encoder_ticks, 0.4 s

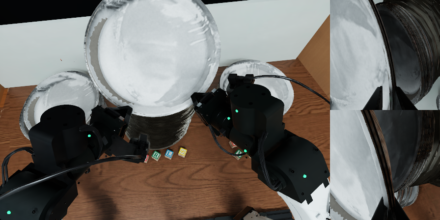R joints 30 78 117 -63 2 74, 302 -80 487, 81 40 -43, -23 -46 -86, 4. L joints -29 79 122 -71 5 103, 279 87 492, 74 -48 -47, -28 41 -87, 13. Camera 54 11 912, 46 -3 -89, -10 -99 -2
2393,2936,3376,1329,2075,2890,4,1723,2949,3442,1241,2107,3223,13

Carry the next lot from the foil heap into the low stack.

2394,2936,3380,1330,2076,2893,0,1725,2947,3436,1244,2109,3224,31
